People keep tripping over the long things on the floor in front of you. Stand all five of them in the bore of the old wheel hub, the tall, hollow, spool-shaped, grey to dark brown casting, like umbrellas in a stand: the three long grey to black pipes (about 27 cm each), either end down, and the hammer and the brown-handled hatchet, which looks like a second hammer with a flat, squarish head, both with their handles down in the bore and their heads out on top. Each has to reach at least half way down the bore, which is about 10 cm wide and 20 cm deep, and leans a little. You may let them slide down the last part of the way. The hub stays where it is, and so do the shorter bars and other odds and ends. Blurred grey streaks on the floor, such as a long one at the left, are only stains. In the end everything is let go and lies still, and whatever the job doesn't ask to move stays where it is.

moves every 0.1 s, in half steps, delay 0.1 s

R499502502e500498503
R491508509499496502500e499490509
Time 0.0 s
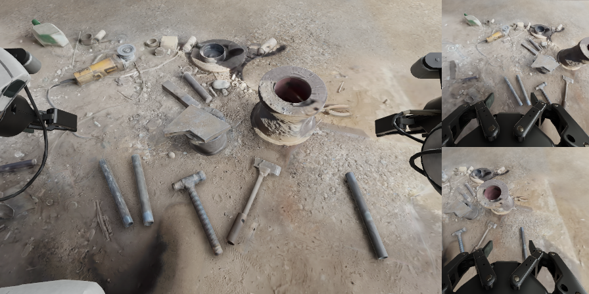C553 R592616340501588547600501496089e576565190 L413612345502587549600499498089e429565194

R483518517498490506500e498478520
R475528529499486509500e494464533
R476536534500486510500e492458543
R475542539500484510500e489452551
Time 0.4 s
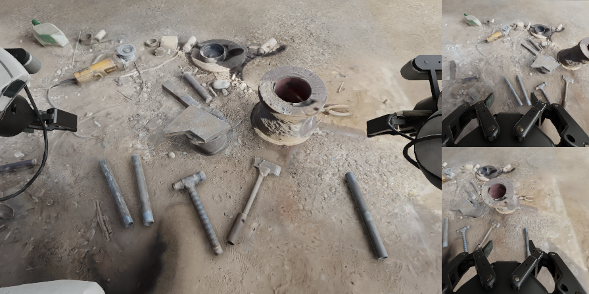C553 R588620343493589546600506503089e576561194 L413612345502587549600499498089e429565194

R479552541502484511500e488448562
R484558545501486513500e490444574
R493568544502490511500e492446582
R502574543503492509500e494448589
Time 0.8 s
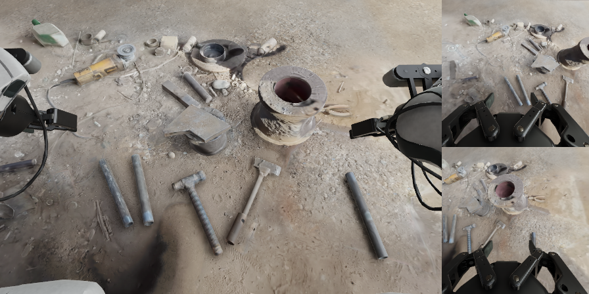C553 R584632351481587545598514514089e575551207 L413612345502587549600499498089e429565194

R512584538505496506500e497452595
R523594526e499458599
R534602514e501464603
R543606501498504496500e504472606
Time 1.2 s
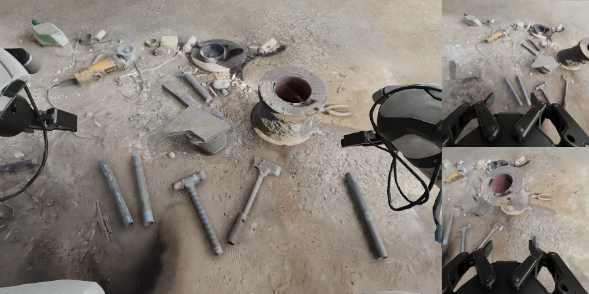C553 R587650357477586546597518517089e575542226 L413612345502587549600499498089e429565194

R551608487496506492500e507478605
R552608471491508489500e508486601
R553606456489508488500e508494596
R551600445488506486500e512498591
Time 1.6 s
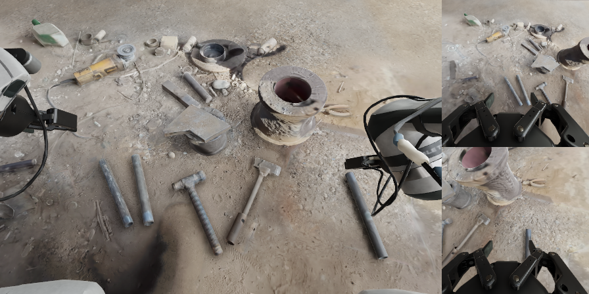C553 R597673352484589542599513511089e577538247 L413612345502587549600499498089e429565194

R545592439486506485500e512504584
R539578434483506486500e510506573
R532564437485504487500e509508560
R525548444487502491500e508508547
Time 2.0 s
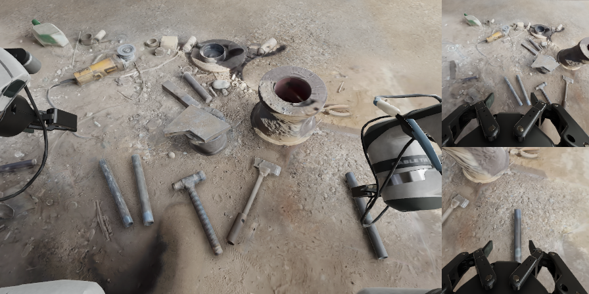C553 R606691339494595532600504506089e579539263 L413612345502587549600499498089e429565194

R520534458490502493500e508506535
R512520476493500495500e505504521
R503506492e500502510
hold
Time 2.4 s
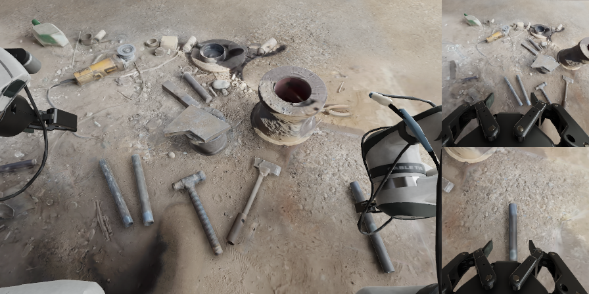C553 R609697331498597526600500505089e580540269 L413612345502587549600499498089e429565194

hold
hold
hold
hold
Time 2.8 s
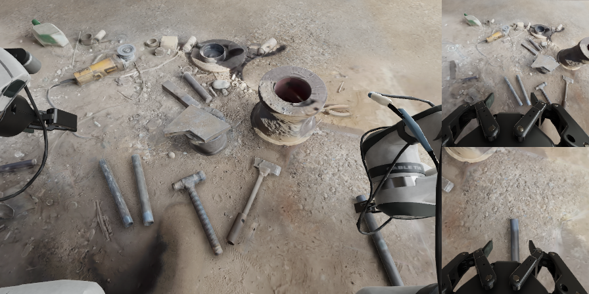C553 R609697331499597526600500505089e580540269 L413612345502587549600499498089e429565194

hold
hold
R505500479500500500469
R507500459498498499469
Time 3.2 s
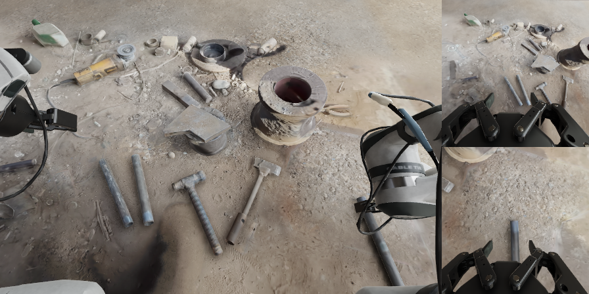C553 R609697331499597526600500505088e580540268 L413612345502587549600499498089e429565194

R510500436497498500471
R511500432497498500482
R510512441497498500490
R506522453
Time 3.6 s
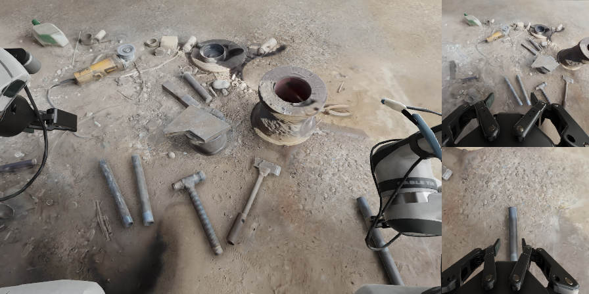C553 R612697319499597524600500506057e580539263 L413612345502587549600499498089e429565194

R504518481
R502520497
R500524507
R498534503
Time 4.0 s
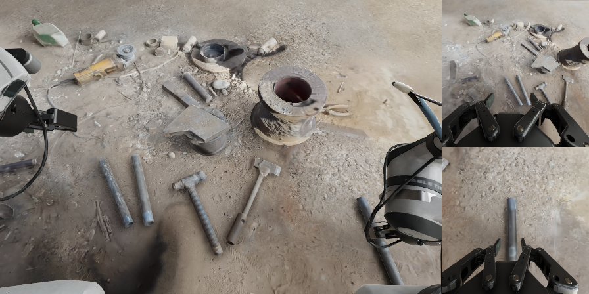C553 R612701315499597523600500507055e582539267 L413612345502587549600499498089e429565194

R503530507
R503522507
R500516503
R500516503
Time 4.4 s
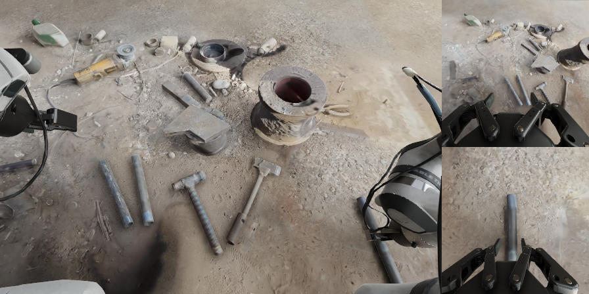C553 R612706315499597523600500507055e584542276 L413612345502587549600499498089e429565194

R500512503
R500512503
R500514503
R500514503
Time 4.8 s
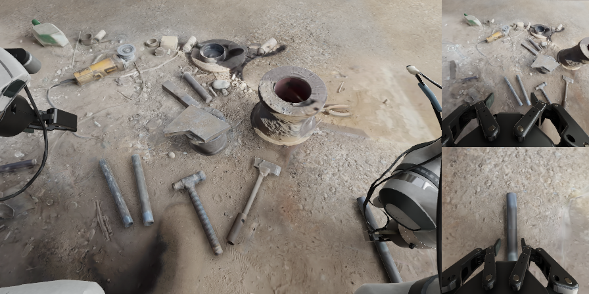C553 R612709315499597523600500507055e585543280 L413612345502587549600499498089e429565194

R500510503499498502460
R500502503500498500460
R499500502500500500460
R497500500500500500460
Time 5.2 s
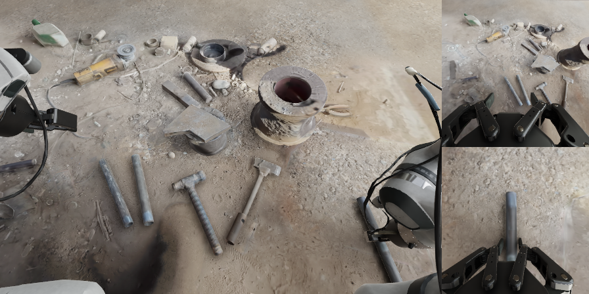C553 R612710316498597523600500507037e586544282 L413612345502587549600499498089e429565194

R499500502500500500468
R499502502500500500472
R499502502500500500472
R499502502500500500472
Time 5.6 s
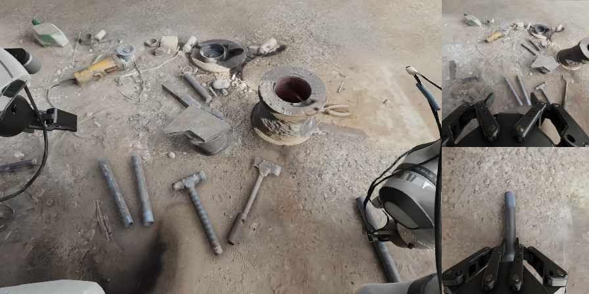C553 R612710315498597523600500507028e586544282 L413612345502587549600499498089e429565194

hold
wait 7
R506490509
R513480516
R527456531
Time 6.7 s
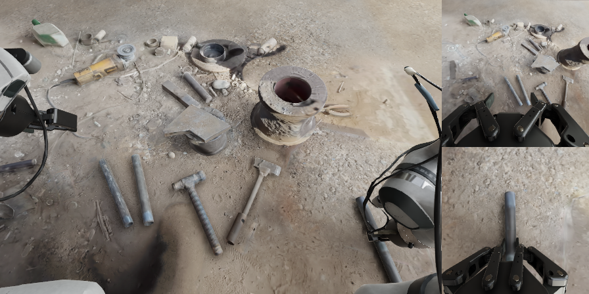C553 R613709317498597523600500507028e586544281 L413612345502587549600499498089e429565194

R540438533
R540420545498504503490
R535410554495506507490e476474381
R514398568489514519490e467480387
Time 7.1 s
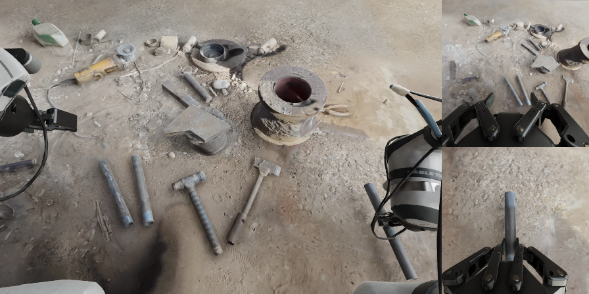C553 R618700324497597523600501507028e583540270 L413612345502587549600499498089e429565194

R496380580485520529490e458484395
R474364582477524533490e453488411
R465358575470528533490e459494437
R462362569467526530490e472498466
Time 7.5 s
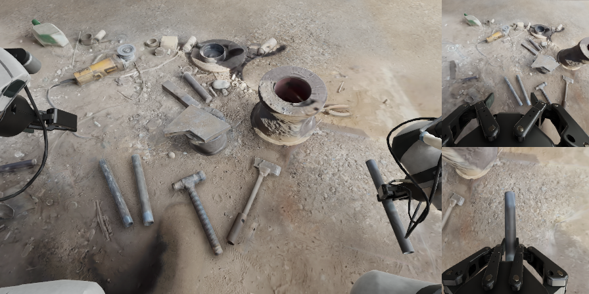C553 R614684338482596520598518497028e580538258 L413612345502587549600499498089e429565194

R460374565471522528490
R461396563477516523490
R461414556480516522490
R457410558478516521490
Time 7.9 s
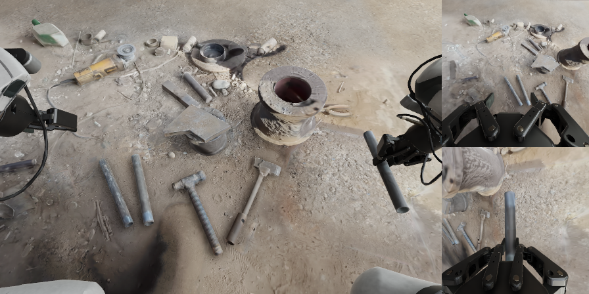C553 R605661351465594505591535478028e578538257 L413612345502587549600499498089e429565194

R456402562478514521490
R452406562475514522490
R449410562474514523490
R450412565473514525490
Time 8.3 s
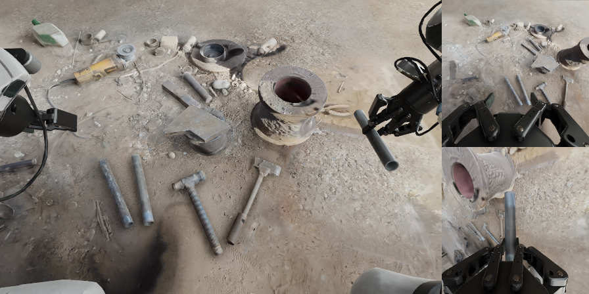C553 R595645361453588495583543464028e581539264 L413612345502587549600499498089e429565194

R448414564471516524490
R446424563471514524490
R446434560470512523490
R452448554471512521490
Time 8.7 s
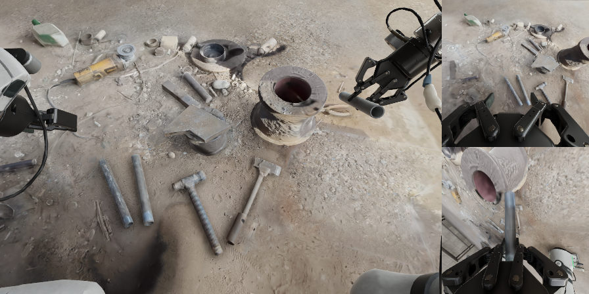C553 R582627376435574483569547444028e589544279 L413612345502587549600499498089e429565194

R458458549473510521490
R458468546473510521490
R455472544471510521490
R474484531482506512490
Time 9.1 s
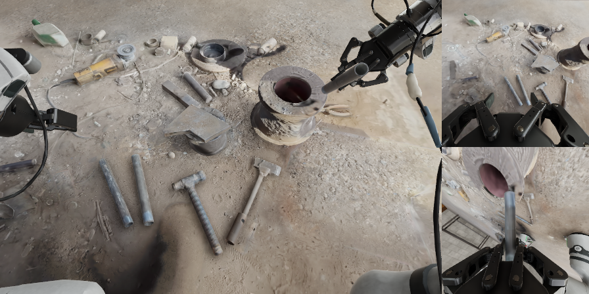C553 R571621386423559474557544430028e594551292 L413612345502587549600499498089e429565194

R480492525484506509490
R478490521483508510490
R471492528480506515490
R486502520489504509490
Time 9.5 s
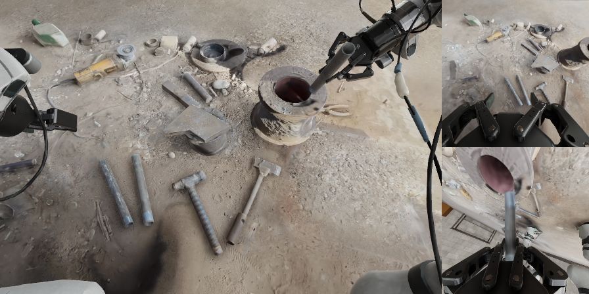C553 R565620390418550471551539424028e597556299 L413612345502587549600499498089e429565194

R494498513491504506490
R493492510492504504490
R488498511490504508490
R492504511491504506490
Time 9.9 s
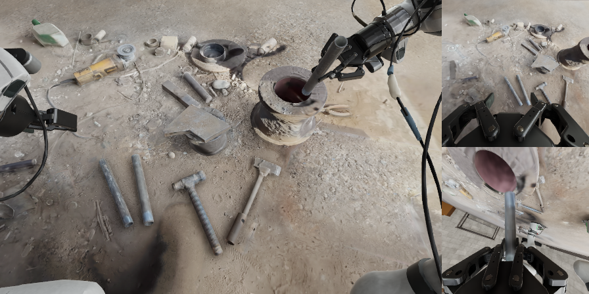C553 R561622394415542469547535419028e598561305 L413612345502587549600499498089e429565194

R496498509494502505490
R496492509495502504490
R493494510492502504490
R494500508492504504490
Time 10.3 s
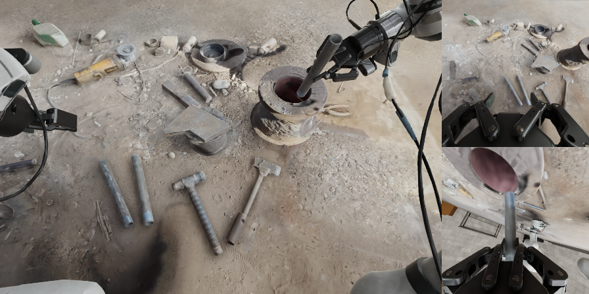C553 R559623396413537468545532417028e599565308 L413612345502587549600499498089e429565194

R499496504
R505490503
R506488502
R506490499
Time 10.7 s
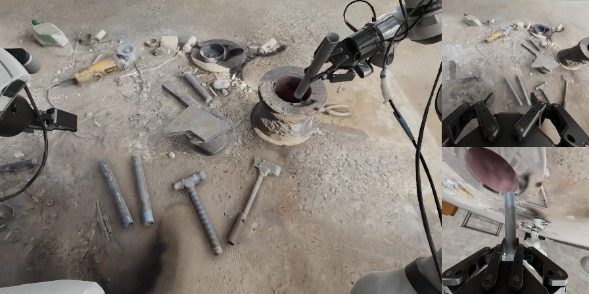C553 R558624397412535468544531415028e600566309 L413612345502587549600499498089e429565194

R506492499
R504492498
R504494498
hold
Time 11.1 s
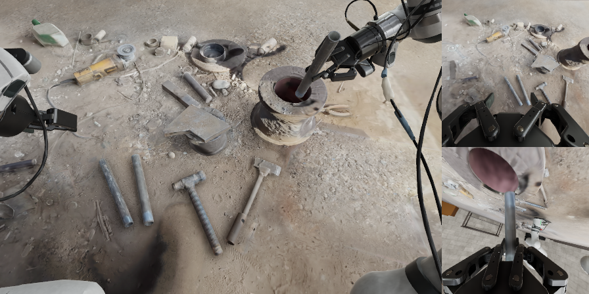C553 R559623397412535468543531415028e600566309 L413612345502587549600499498089e429565194

hold
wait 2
R500518510
R499538519
R499560526
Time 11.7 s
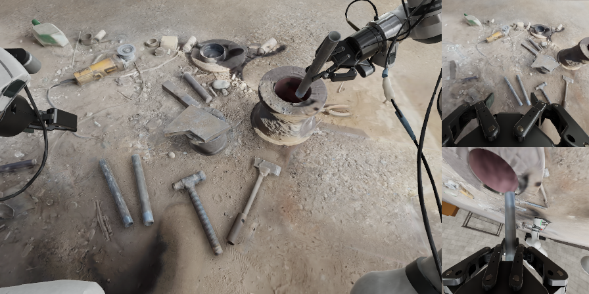C553 R559624397412535468543531415028e600567309 L413612345502587549600499498089e429565194

R501568527
R501566527
R502562526
R501542516
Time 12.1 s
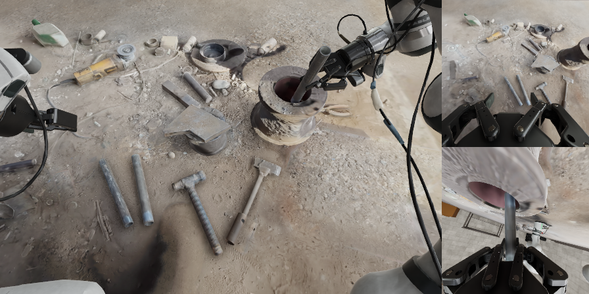C553 R558637403412534468542531415028e601574315 L413612345502587549600499498089e429565194

R502534511
R502530511
R501536513
R500532510
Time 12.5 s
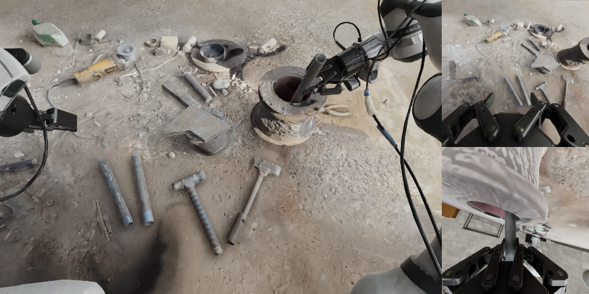C553 R558644405412535469542531415028e602579318 L413612345502587549600499498089e429565194

R503520507
R503514507
R501518506
R499522504
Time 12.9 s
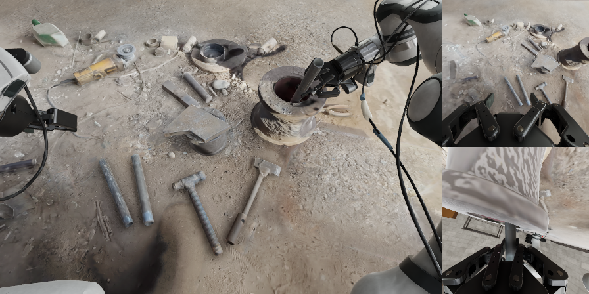C553 R558648407412534468542531415028e602583320 L413612345502587549600499498089e429565194

R501520506
R501516506
R502514504
R502510501
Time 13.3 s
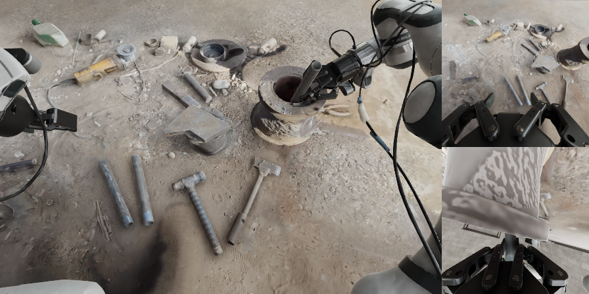C553 R558651408412534468542531415028e602585321 L413612345502587549600499498089e429565194

R502506501
R500504500
R500506500
R500506500
R501506498
hold
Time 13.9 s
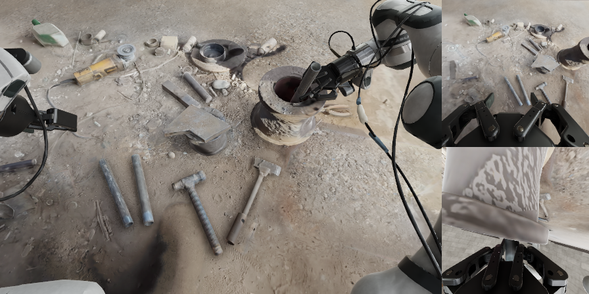C553 R558652408412535468543531415028e602586321 L413612345502587549600499498089e429565194

hold
hold
R500500500500500497514
R500500500501500498514
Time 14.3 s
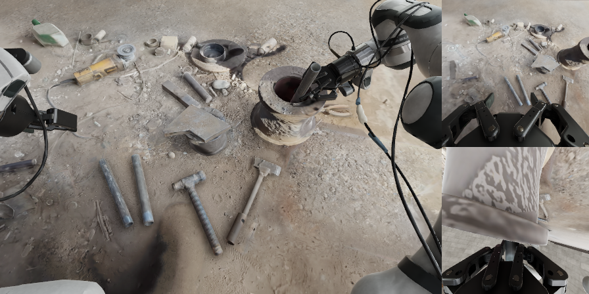C553 R558652408412535468543531415028e602586321 L413612345502587549600499498089e429565194

R500498500500500500514
R500502500500500500507
R500504500
R500504500
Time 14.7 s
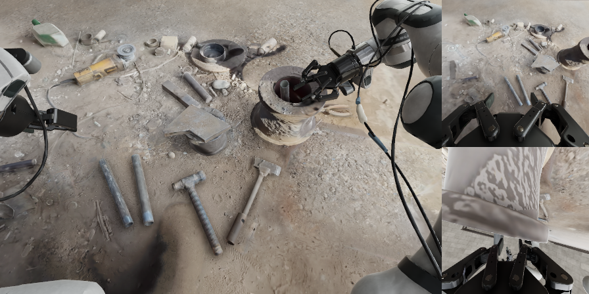C553 R558652408412535468543531415042e602586321 L413612345502587549600499498089e429565194

hold
hold
hold
hold
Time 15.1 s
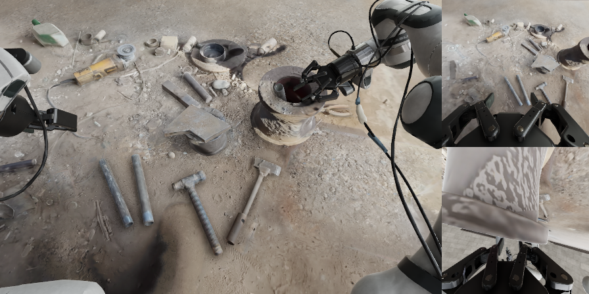C553 R558652408412536468543531415042e602585321 L413612345502587549600499498089e429565194

hold
R504472491
R505444482
R527420482
R543420491
R569426506
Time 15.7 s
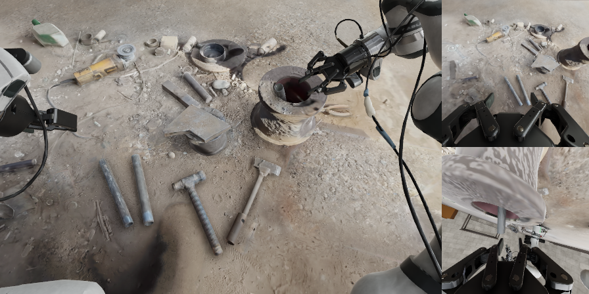C553 R562640406413537468544531416042e603580318 L413612345502587549600499498089e429565194

R583424514
R554450513
R519482504
R489506502
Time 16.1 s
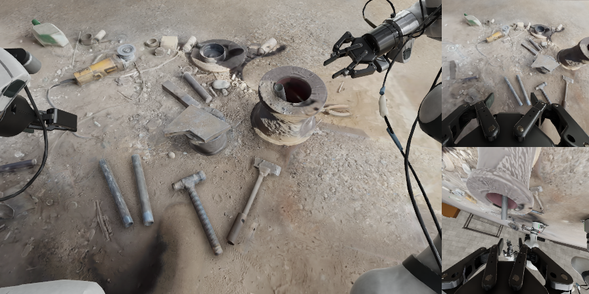C553 R575628407412536468543531415042e608585319 L413612345502587549600499498089e429565194

R493502503
R503496500
R504498498
R500498497
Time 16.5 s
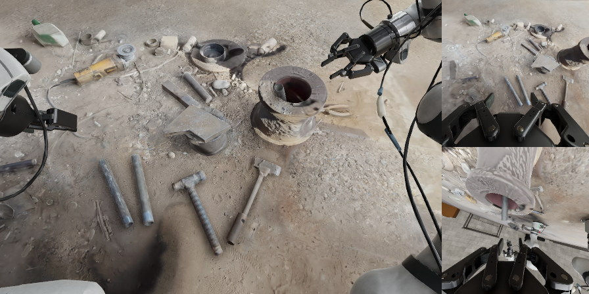C553 R574629407412536468543531415042e607586319 L413612345502587549600499498089e429565194

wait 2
R500496500e498496499
R499494502507500497500e496484492
R500488503515500493500e491464484
R500482503525500488500e485440472
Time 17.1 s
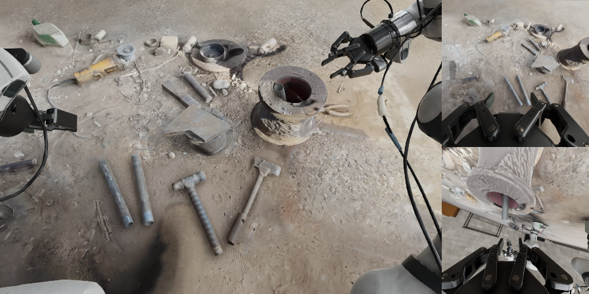C553 R574628408413537469544533416042e607583318 L413612345502587549600499498089e429565194

R504478501530500485500e478426462
R509478497537500482500e473416452
R514474490542496478500e466410440
R520470482546494476500e461406426
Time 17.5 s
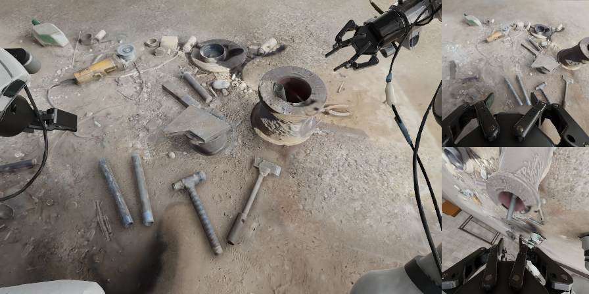C553 R576622408418553480549547426042e602569310 L413612345502587549600499498089e429565194

R526466477548492473500e455408415
R535466471552490471500e449410401
R542466461555488467500e447416387
R547464450554486465500e443424375
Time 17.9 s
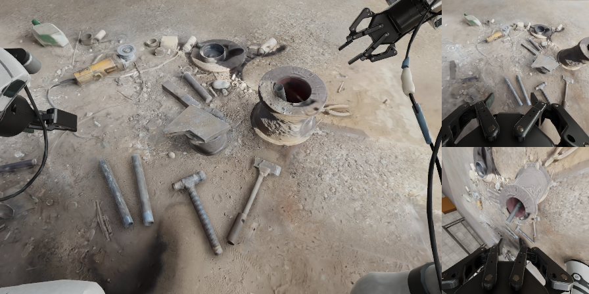C553 R582614403431572498564559451042e594551292 L413612345502587549600499498089e429565194

R551466441554484462500e442438369
R552466436552482461500e442452367
R550468432549480458500e443468365
R548474428546478459500e448482368
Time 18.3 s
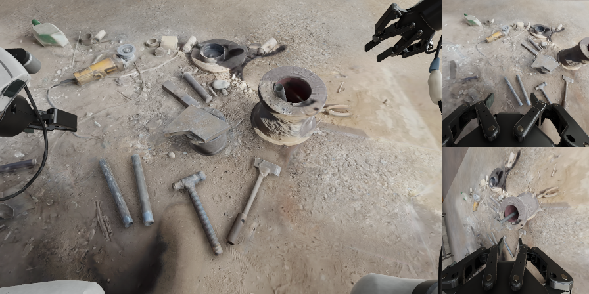C553 R593605392451585521584552483042e582540266 L413612345502587549600499498089e429565194

R545476429542478461500e452494374
R543482432538480463500e459506381
R536486438532482464500e462514393
R530492443528482466500e469518405
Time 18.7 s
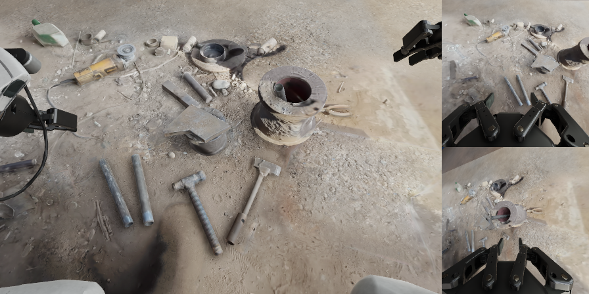C553 R602599377471586541596528509042e573539241 L413612345502587549600499498089e429565194

R524494451522484472500e474522418
R519496462519488477500e483520437
R513498475514492483500e489516456
R506500487507496490500e494510474
